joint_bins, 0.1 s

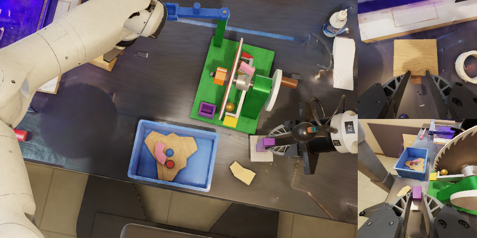R joints -46 -16 25 -104 30 0 65, 310 -159 124, -12 70 -71, 98 18 1, 18. L joints 14 -58 8 -70 -164 -30 78, 507 236 59, 8 29 -95, 97 -23 1, 41. Camera 107 1 1068, 23 4 -97, 18 -98 0

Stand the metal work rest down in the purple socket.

128 128 128 128 128 128 128 1 126 131 126 122 128 128 131 132
